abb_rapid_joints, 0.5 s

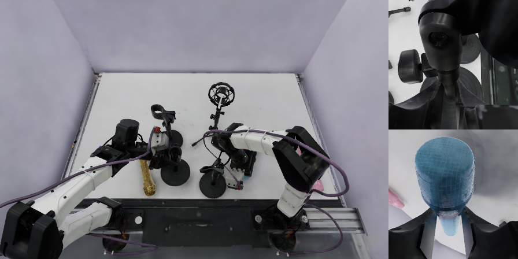R joints 41 104 60 -68 18 -113, 227 -218 45, -5 -47 -88, 35 82 -45, 34. L joints -23 61 33 -13 60 29, 176 84 166, 1 -94 -33, -99 -5 12, 16. Camera -112 11 858, 52 0 -86, 0 -100 0
T_ROB_R: MoveAbsJ [41.2,103.9,59.5,-68.3,18.2,-113.3], vmax, fine, tool0;
T_ROB_R: g_MoveTo 33.5;
T_ROB_L: MoveAbsJ [-22.8,61.3,33.5,-13.2,60.3,29.0], vmax, fine, tool0;
T_ROB_L: g_MoveTo 15.6;

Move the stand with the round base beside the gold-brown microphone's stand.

T_ROB_R: MoveAbsJ [41.1,105.0,56.2,-67.0,18.9,-114.6], vmax, fine, tool0;
T_ROB_R: g_MoveTo 0.0;
T_ROB_L: MoveAbsJ [-22.8,67.2,18.7,9.4,63.8,35.6], vmax, fine, tool0;
T_ROB_L: g_MoveTo 0.0;
